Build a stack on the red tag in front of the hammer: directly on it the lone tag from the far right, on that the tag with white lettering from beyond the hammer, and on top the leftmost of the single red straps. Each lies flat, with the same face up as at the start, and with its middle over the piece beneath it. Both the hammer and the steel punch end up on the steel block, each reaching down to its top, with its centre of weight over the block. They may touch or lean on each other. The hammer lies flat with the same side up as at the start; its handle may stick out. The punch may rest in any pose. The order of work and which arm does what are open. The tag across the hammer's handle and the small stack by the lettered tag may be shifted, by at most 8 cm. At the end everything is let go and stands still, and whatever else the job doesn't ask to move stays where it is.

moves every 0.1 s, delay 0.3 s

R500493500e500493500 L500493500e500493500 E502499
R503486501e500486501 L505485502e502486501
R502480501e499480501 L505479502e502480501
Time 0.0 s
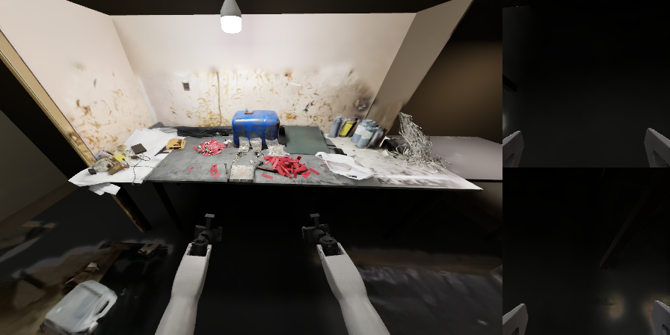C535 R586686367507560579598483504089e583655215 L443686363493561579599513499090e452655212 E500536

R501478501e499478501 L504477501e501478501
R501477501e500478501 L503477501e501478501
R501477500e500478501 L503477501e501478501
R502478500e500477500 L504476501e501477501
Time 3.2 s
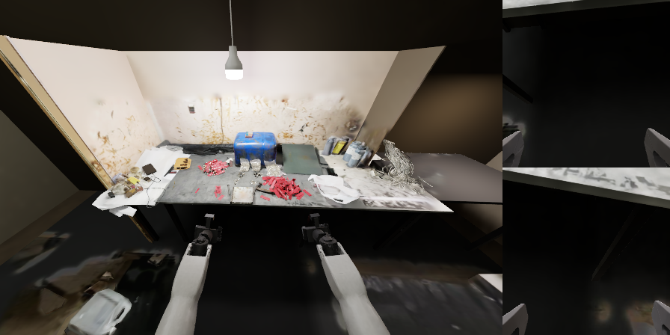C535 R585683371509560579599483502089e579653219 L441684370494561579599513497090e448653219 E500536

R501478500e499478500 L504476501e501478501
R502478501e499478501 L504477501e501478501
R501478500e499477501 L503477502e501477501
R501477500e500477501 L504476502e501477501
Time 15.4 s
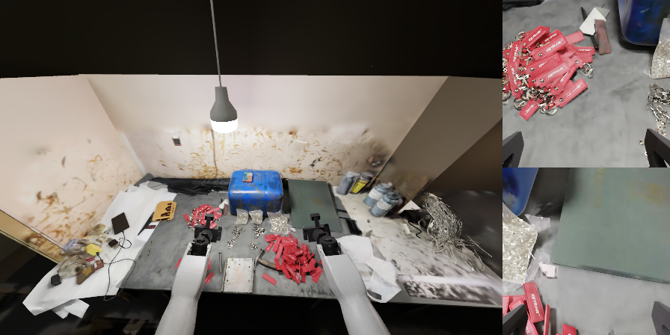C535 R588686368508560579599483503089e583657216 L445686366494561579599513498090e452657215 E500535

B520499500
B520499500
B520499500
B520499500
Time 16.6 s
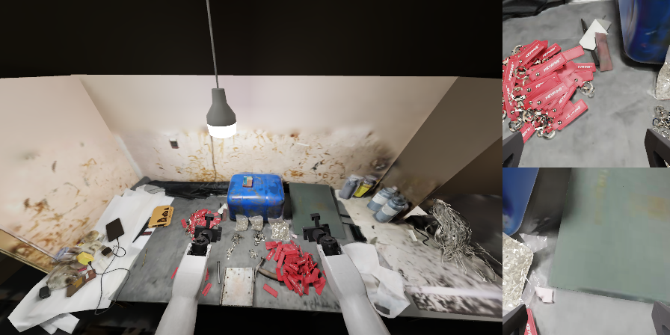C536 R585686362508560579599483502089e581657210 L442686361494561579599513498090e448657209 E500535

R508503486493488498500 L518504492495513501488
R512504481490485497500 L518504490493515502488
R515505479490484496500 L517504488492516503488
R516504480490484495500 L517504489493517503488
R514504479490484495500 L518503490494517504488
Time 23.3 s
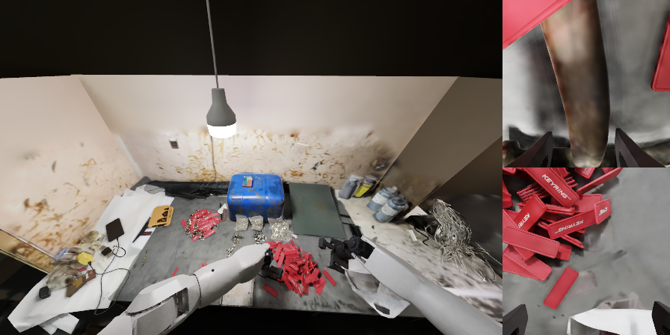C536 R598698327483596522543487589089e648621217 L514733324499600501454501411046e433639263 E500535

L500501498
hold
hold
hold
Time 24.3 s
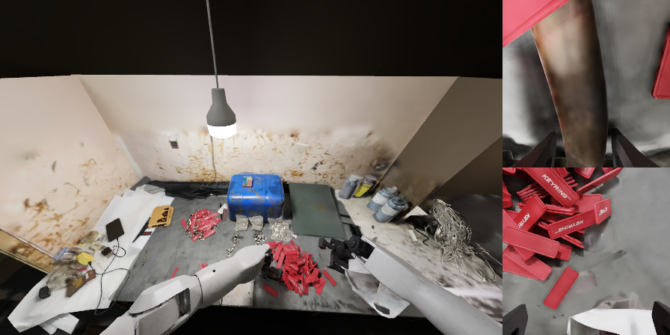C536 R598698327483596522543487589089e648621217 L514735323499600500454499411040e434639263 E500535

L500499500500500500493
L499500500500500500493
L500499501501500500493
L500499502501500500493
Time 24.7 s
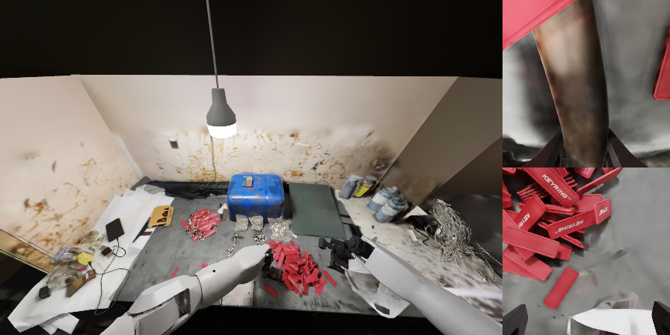C536 R598698327483596522543487589089e648621217 L514735323499600500454500411030e434639263 E500535

L500499501500500500495
L500499501500500499495
L500499501500500500507
hold
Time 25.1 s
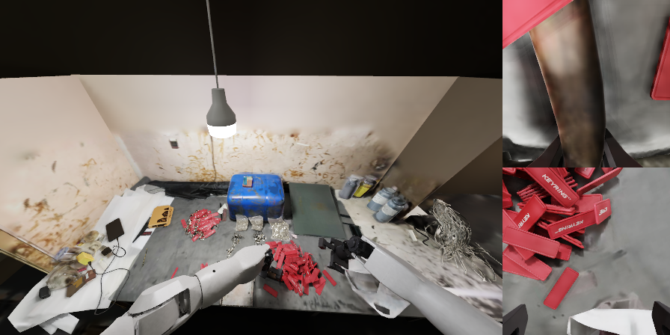C536 R598698327483596522543487589089e648621217 L514735323499600500454499411027e434639263 E500535

hold
hold
hold
hold
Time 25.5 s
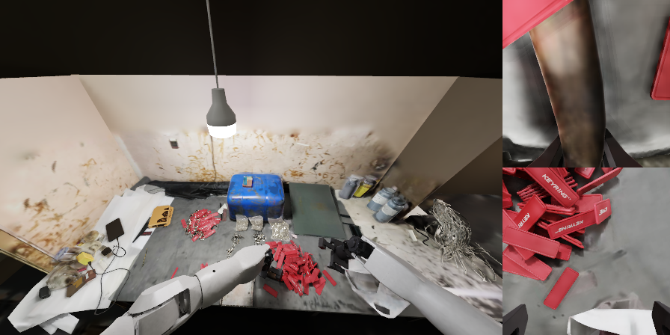C536 R598698327483596522543487589089e648621217 L514735323499600500454499411027e434639263 E500535

R501500495499497498500 L500495501502500503490
R503502491498494496500 L500491501504500507490
R507502486496490493500 L500486501506500510490
R510502483495487491500 L501483500505500511490
R513499486497485490500 L499480503505500510490
R513498486498485490500 L498479506505500509490
R513499485497486490500 L490481507503500505490
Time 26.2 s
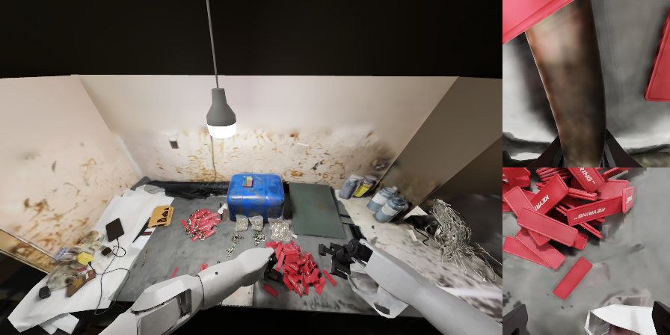C536 R599702320487598515533490594089e650619217 L513734322489599505454500411027e435639264 E500535

R511501482497485490500 L482484509
R510503483498485489500 L473483510500500498490e474494494
R511503484498485489500 L463484511499499497490e466493490
R510507486499486490500 L459485505
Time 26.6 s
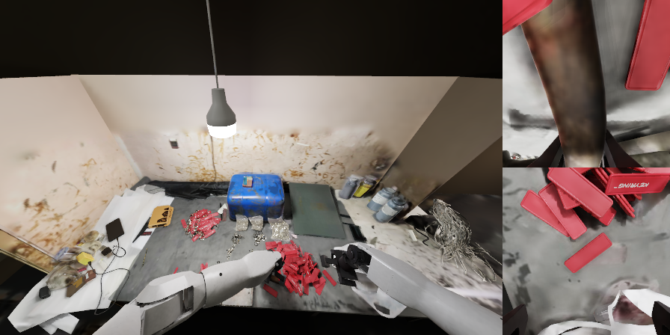C536 R603704313498600508511492599089e654613219 L513730320480598509453499412026e434637266 E500535

R508509489500486490500 L466485494
R506514491500486489500 L481484493498507499490
R503517494500485489500 L491486495497515497490
R501518501501486490500 L492488497497518496490
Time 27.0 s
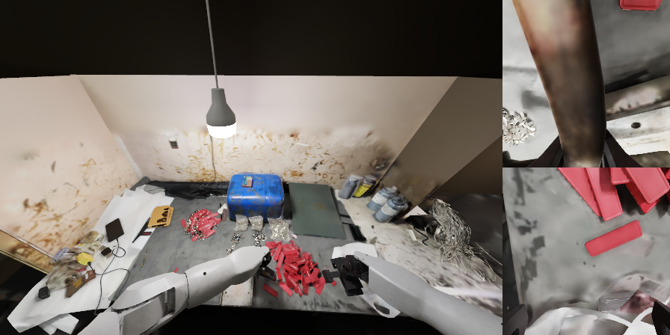C536 R608708305513599507486495599089e656610220 L498724323482598510454500411026e423634264 E500535

R499520503502486490500 L488486502498517497490
R499521505502486490500 L486486504498516497490
R499521504502486490500 L484488504498516498490
R499518504502490493500 L486489502498517498490
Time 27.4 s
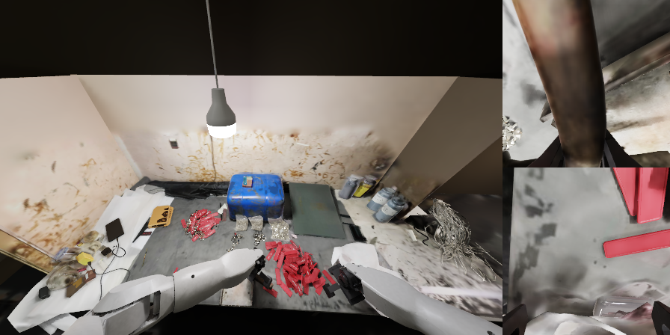C536 R609716303526596511468498595089e655612222 L497723318489599508437499423026e415632262 E500535

R498514504502493496500 L487490500497517498490
R499507503502497498500 L487491501497517498490
R500500504 L486491502497517499490
R500497503 L486491502497517499490
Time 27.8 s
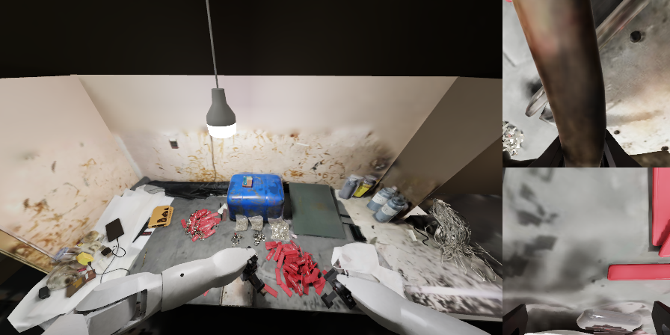C536 R609725302535592518452501588089e651617223 L492721317495600506420499440026e408627262 E500535

R500497503 L488492503498517499490
R500497503 L492492505499510500490
R500498502 L492492505499508500490
R500498501 L492492504499510500490e494494500
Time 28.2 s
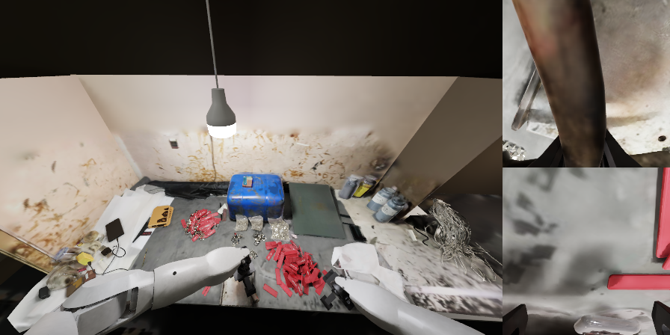C536 R609726302535592519450501587089e650618223 L488721314500600501406500465026e403623263 E500535

L491493503499512500490
L492494504500506501490
L493495503499504500490
L493494503499506500490
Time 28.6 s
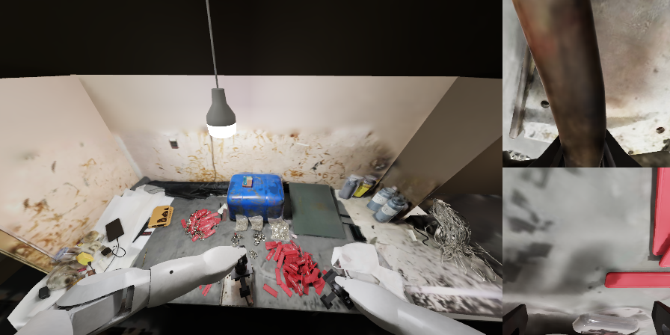C536 R609726303535591520450501587089e650618223 L486721314501600499403500476026e401621263 E500535

L494493503500505500490
L494493506
L497493506
L499493506
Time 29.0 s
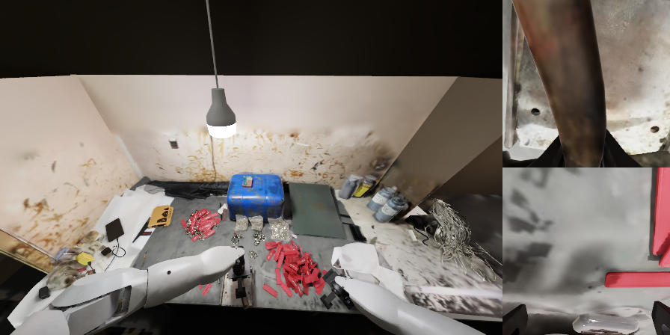C536 R609726303535591520450501587089e650618223 L484721313501600496401500485026e400620263 E500535

L499493506
L499493506
L499494505
L500496503
L499497501
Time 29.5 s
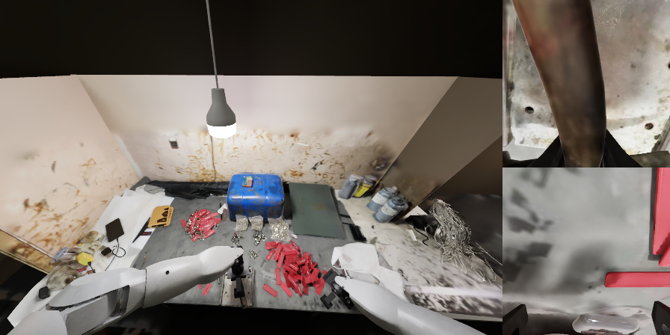C536 R609726303535591520450501587089e650618223 L483720313501600497401501485026e399619263 E500535

L499498501
L500498501
L500498501
hold
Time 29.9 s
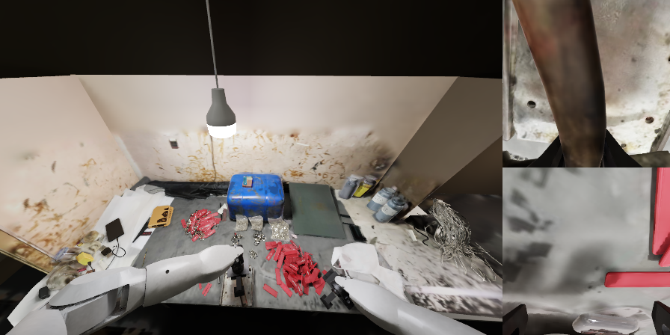C536 R609726303535591520450501587089e649619224 L483720314501600497401500485026e399619263 E500535

hold
R499505514
R498511525
R496510524
R492506521 L499506501
R494506518499499501500 L498512501
R498507517 L498515500
R497504516 L498515496
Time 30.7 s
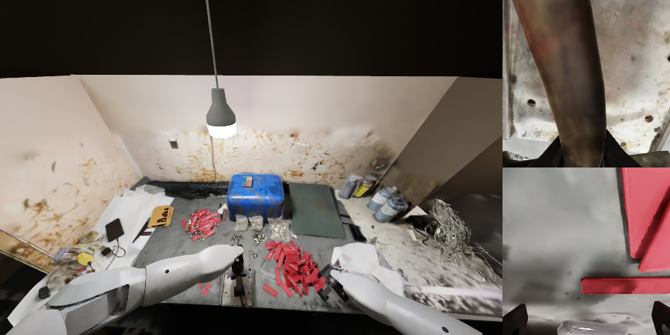C536 R609730310536591520450501587089e646622227 L483720314501600497401500485026e399619263 E500535

R496503512 L503512494498500500490
R497502506 L504507494
R499503502 L503507494
R499504500 L502508494
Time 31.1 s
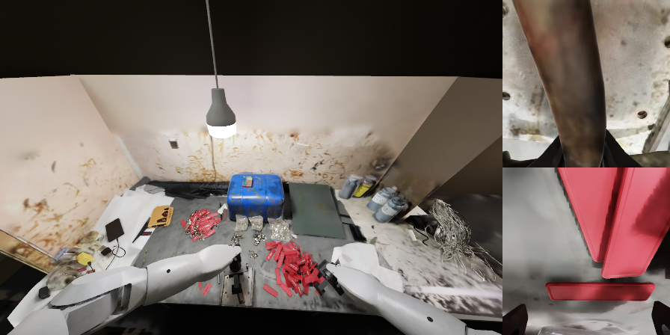C536 R608732316535592519450501587089e642624231 L480724317499600499401499484026e400620263 E500535

R499505500 L502509495
R498503500 L502508494
R498503500 L503507494
R499503500 L503508494
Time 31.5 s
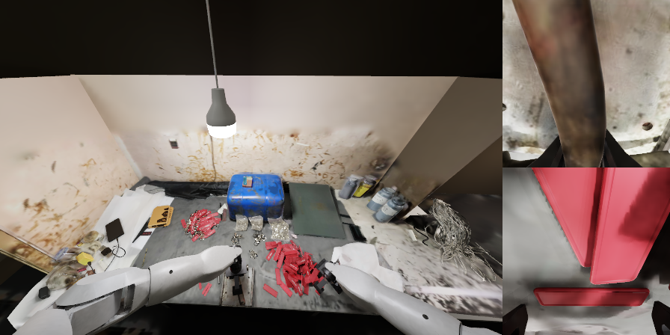C536 R608733317535592519450501587089e641625232 L480727317499600498401499483026e401621263 E500535

R499502500 L503506495
L502504494
L501503494
L501503494
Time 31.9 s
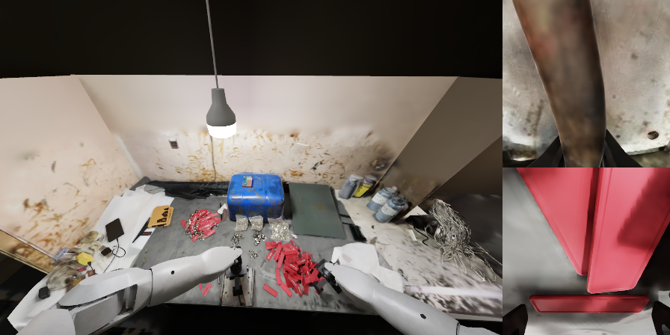C536 R608734318535592519450501587089e640626232 L480728317499600498401499483026e402622263 E500535

L501503494
L501503494
L502502496
L502500498e501503496
L502500498e501503496
L501501496
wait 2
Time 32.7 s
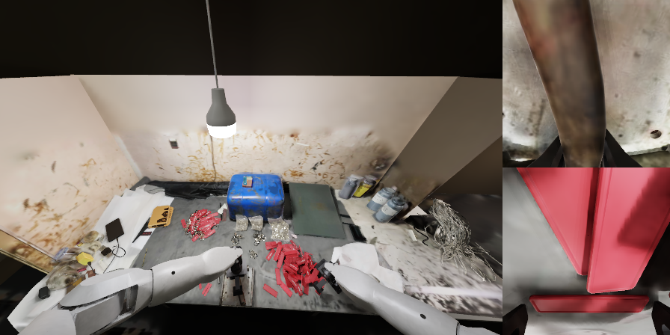C536 R608734318535592519450501587089e640626232 L480728317499600498401499484026e402622263 E500535

R499501499500499500495 L501499499500500500514
R499501499500499500495 L501499499500500500511
R499500499500500500493 L499499499500500500508
R500499499500500500493 L498498501
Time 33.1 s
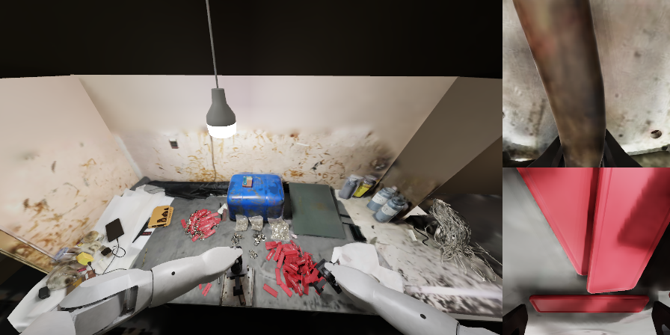C536 R608734318535592520450501587088e640626232 L481729317499600498401499484027e403623263 E500535

R500499499500500500493 L497498501
R500499499500500500493 L498499501
R500499500500500500493 L498499501
R501498500500500500493 L498499500
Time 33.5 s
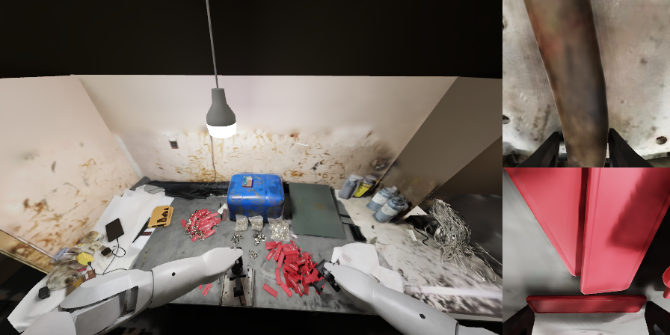C536 R607734318535591520450500586078e640626232 L481729316500600498401500484037e403623263 E500535

R501499500500500500495
R500499500500500500495
R500499500500500500506
hold
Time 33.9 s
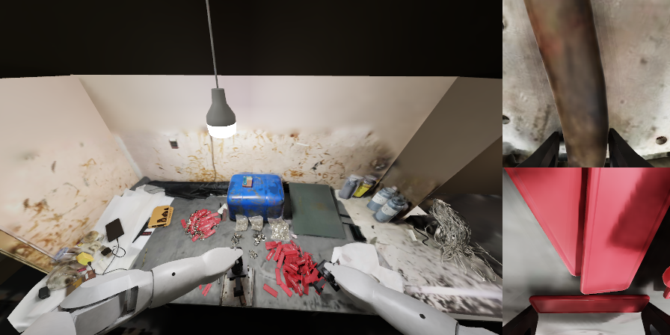C536 R607734318535591520450500586074e640626232 L481729316500600498401500484037e403623263 E500535

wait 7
R500496500500500500504 L500488500
R500493500 L501478500
R499490500 L497468503
R500488500 L489463508
R500489500 L486465512
R501489493 L477476515502498501500
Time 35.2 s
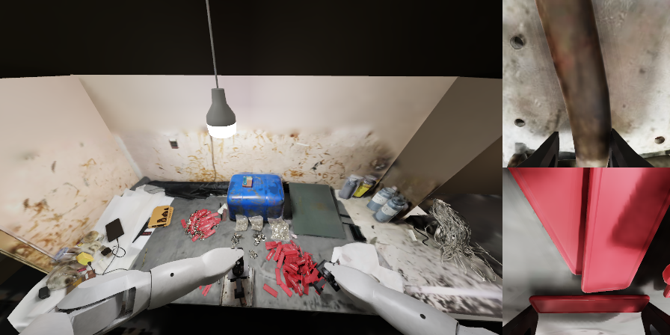C536 R607734318535591520449500586074e641626232 L483725313501600496401500485037e401622262 E500535

R501489486 L469486515
R502489484 L467491513501498500500
R501484476 L464494515
R497477473499499500500 L464496516501498501500
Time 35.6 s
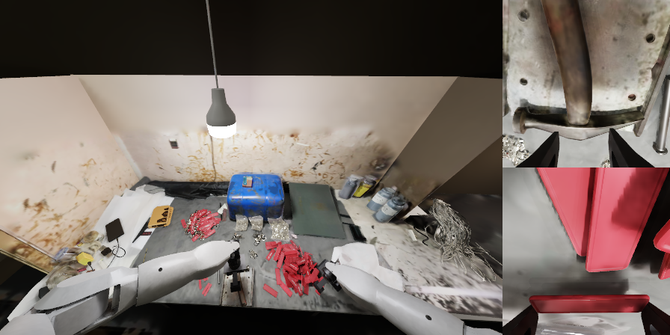C536 R607730317535591521449500586074e643624231 L478714317501600498401500485037e395617262 E500535

R495473473 L465496517
R485480483500496500500 L468501517502498501500
R472487491500493500500 L469507515
R460490496501491501500 L470511514501498501500
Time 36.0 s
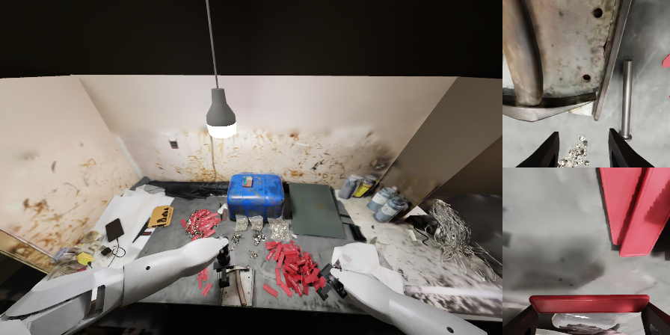C536 R606723309535591521449500586074e648619227 L465714320500600497401500483037e390612260 E500535

R454491497500491502500 L481513508
R455490502501491501500 L491514504e504507496
R458491504501492501500 L499514502e506509497
R457492504501492501500 L502511497
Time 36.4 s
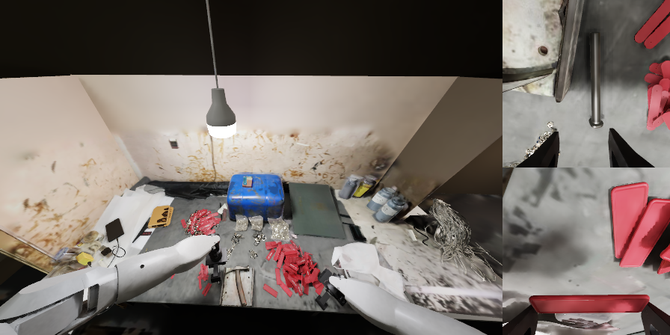C536 R597720303534591522441502581074e649618226 L454717326500600499402500481037e387611258 E500535

R456493502500491501500 L504505498
R456493502500491501500
R456494502501492501500 L501498502
R456495503501492501500 L501498501
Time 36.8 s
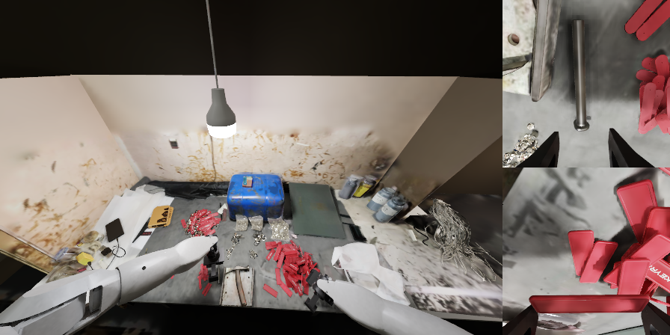C536 R583718304531591526433502574074e644623229 L452721327499600500402499480037e388613258 E500535

R456496501501491502500 L501498501
R457496502501491502500 L500498502
R458496502500492501500 L500498501
R458496502500492501500 L501498501
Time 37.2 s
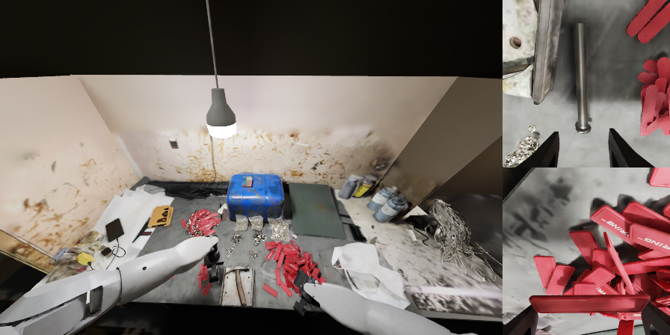C536 R567717303528591530425501566074e637628232 L452722327499600499402499480037e389613258 E500535

R456496503501491501500
R458496502501491501500
R458497502500492500500
R460497502500493501500
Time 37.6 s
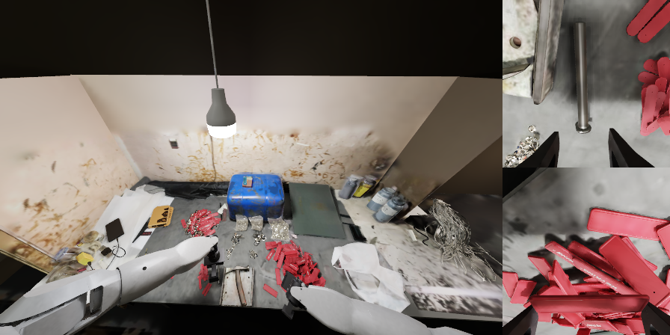C536 R552717303523592533417501556074e630633236 L452722327499600500402499480037e389613258 E500535

R464497503501493501500
R471497502501494501500
R477497501500496500500
R482497502500497500500
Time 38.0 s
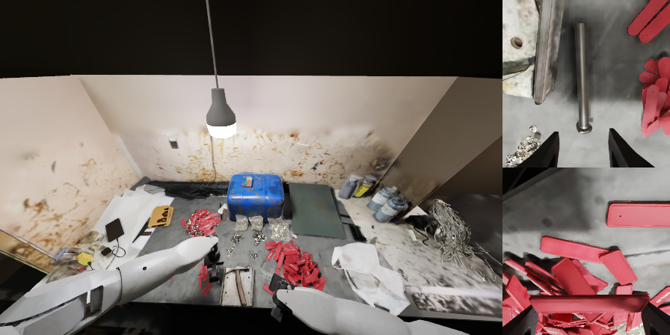C536 R537717303519592535412501547074e622638240 L452722327499600500402499480037e389613258 E500535

R487497502
R489499502501498501500
R492502501
R493504501
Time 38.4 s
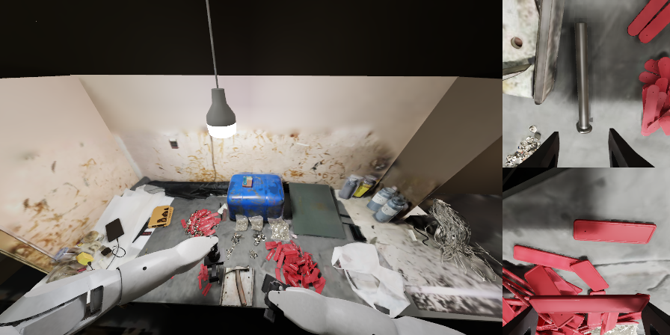C536 R530717303517592535409501542074e617640242 L452722327499600500402499480037e389613258 E500535

R493503500500498500500
R491502500
R492503500e493503497
R494500502e495503497
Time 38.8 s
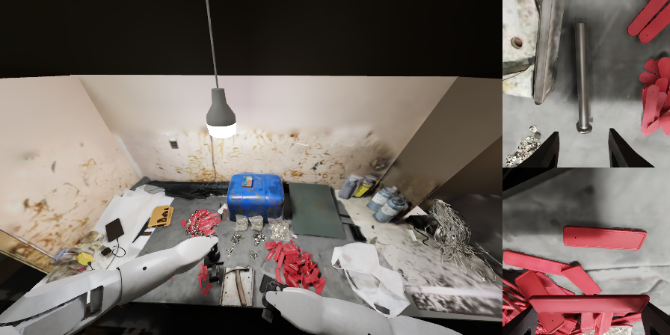C536 R528719303517592536409501541074e615641243 L452722327499600500402499480037e389613258 E500535

R495499499
R497498498
R498498499
R498498500
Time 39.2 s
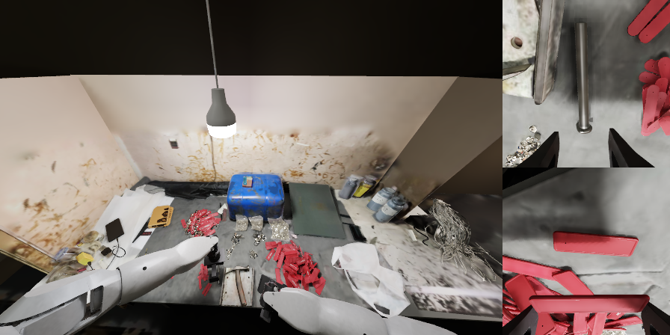C536 R526720304517592536408501539074e613642243 L452722327499600500402499480037e389613258 E500535

R498498500
R498498500
R499498500
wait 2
R499507503 L500507497501499499494
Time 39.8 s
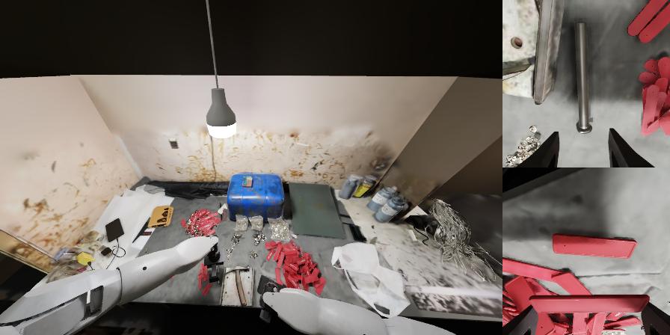C536 R525720303517592536408501539074e612642242 L452722327499600500402499480037e389613258 E500535

R498515506501500501500 L500515495501498499494
R499513504 L499513495501498500488
R500512500 L500514494500499500491
R500512499 L501513497
R500513500 L501513499
R500509499 L500511498
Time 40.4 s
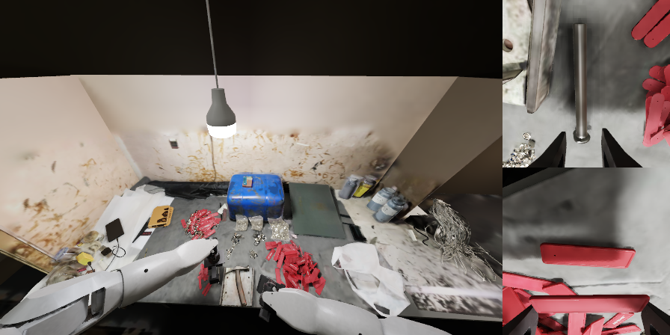C536 R525725305515592537408499539074e611643242 L452726327500600501402500478024e390615257 E500535

R500507499 L500509497
R500506499 L500508498
R500507500 L500508498
R500505499 L500506498
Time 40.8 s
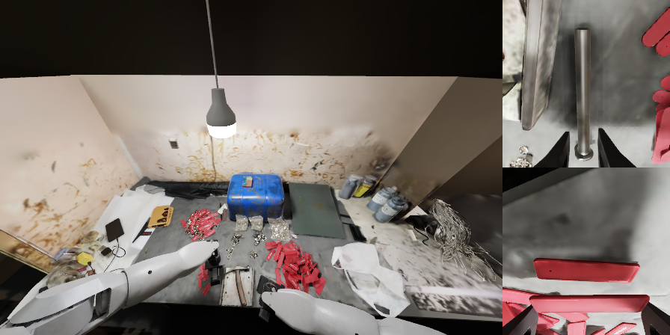C536 R525729306515591537408499539074e609644242 L452730327500600501402501478021e391616257 E500535

R500505499 L500506498
R500505499 L500506498
R500504499 L500504498
L501502497
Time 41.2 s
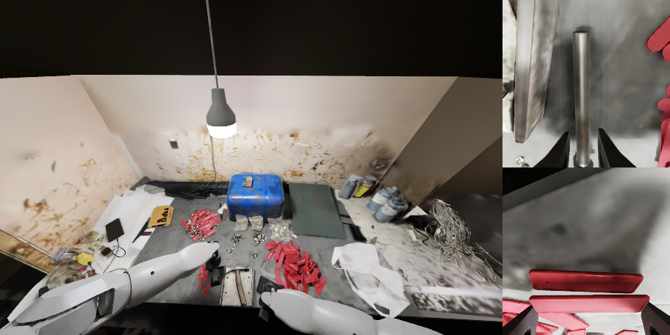C536 R525731306515591537408499540074e608644242 L452732327500600501402501478021e392617257 E500535

L500501498
hold
hold
hold
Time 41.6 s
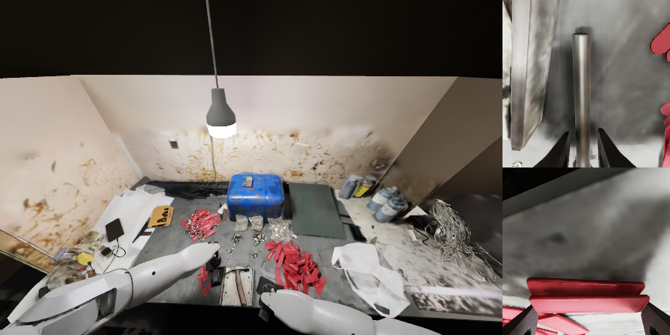C536 R525732306515591537408499540074e608644242 L452734327500600501402501478021e393618257 E500535

hold
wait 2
R500498500500500500514 L500499500500500500495
R500499500500500500512 L500499500500500500495
R500499500500500500508 L500499500500500500495
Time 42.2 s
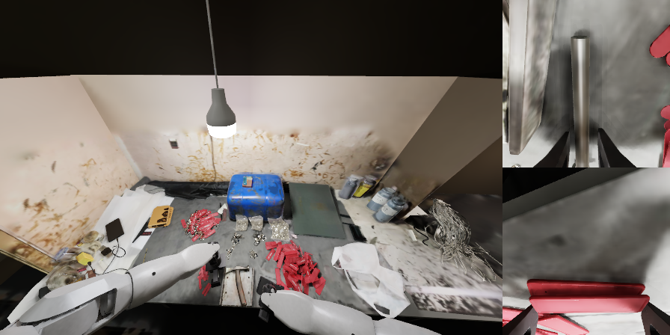C536 R525733306515591537408499540074e608644242 L452734326500600501402501478021e393618257 E500535

L500499500500500500495
L500499500500500500495
L500499500499500500495
L500499500499500500495
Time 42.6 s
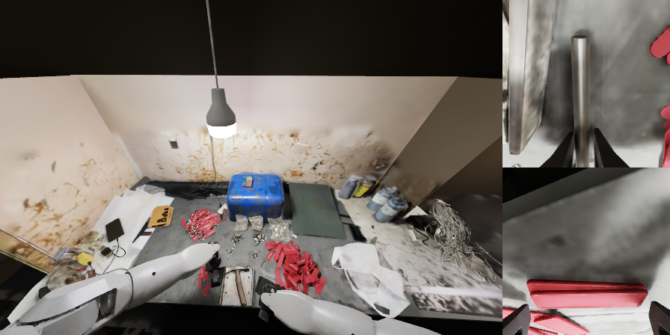C536 R525733306515591537408499540085e608644242 L452734326500600501402501478014e393618257 E500535

L500499500500500500495
L500498500500500500495
L500499499500500500509
hold
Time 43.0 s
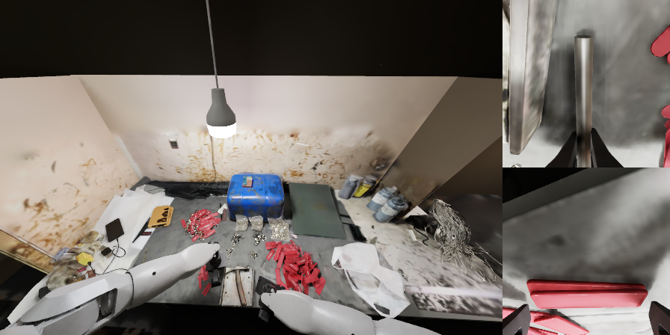C536 R525733306515591537408499540085e608644242 L452734326500600501402500478010e393618258 E500535

hold
hold
hold
R500488500 L500495500500500500504
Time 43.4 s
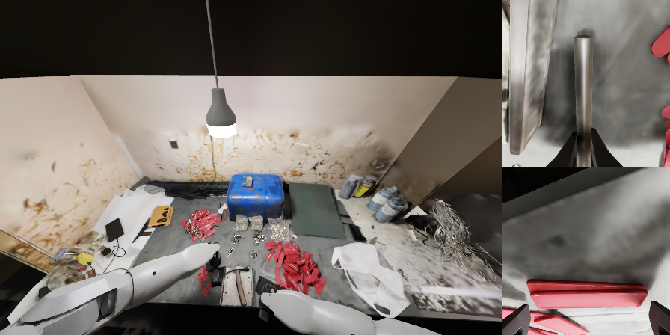C536 R525733306515591537408499540085e608644242 L452734326500600501402500478010e393618258 E500535

R500477500 L500491500
R499466501498501501500 L499485500
R503462503496503502500 L500480502
R504462508496504502500 L496480503
R505465525495506503500 L497467504501501500500
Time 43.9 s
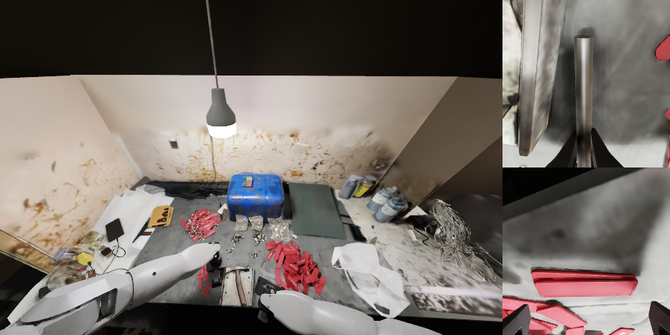C536 R523728304515592536408500539085e609644242 L454733325501600501402501479010e393618257 E500535

R506471537491508505500 L500452505501502500500
R507481545492508505500 L507454500501503500500
R506490546494507504500 L511464496502503500500
R503497536494505504500 L515474488501503499500
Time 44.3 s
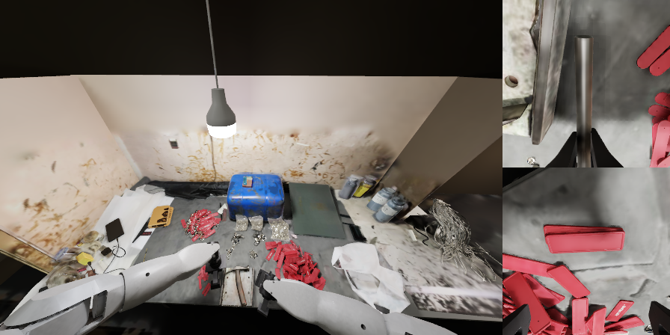C536 R525716307514595526411500546085e611642245 L454726322500600499402500480010e389615256 E500535

R502498533494505504500 L520483482500503499500
R503499534493506504500 L522490479500503500500
R503498535494506504500 L522494478500503500500
R502500535495505505500 L521498478500503500500
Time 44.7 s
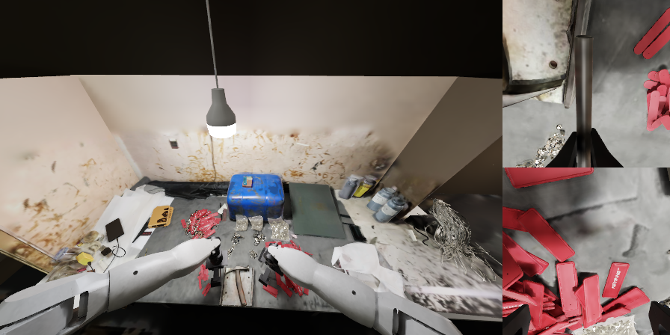C536 R528712325510598517416499555085e608640253 L459712320501600501401501484010e385610255 E500535

R502503531496505505500 L518500483500503500500
R502508522496504503500 L516501486501503500500
R501507517496503503500 L515500489
R499504512497502503500 L511500492500502500500
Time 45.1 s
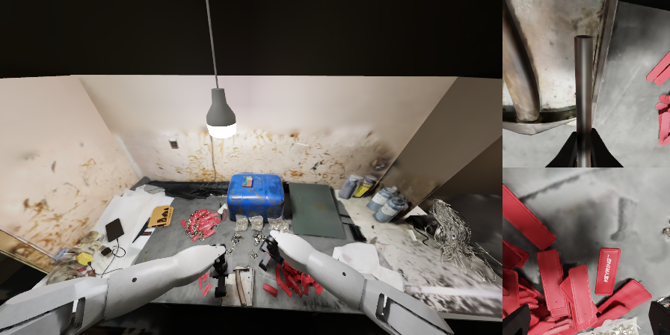C536 R529714337505600507421500561085e603639258 L466711312500600500401500488010e385611254 E500535

R499504506 L506503497
R499505502499501501500 L503504501e504506497
R499506501 L501505502e504506497
R499506501499501501500 L501506499
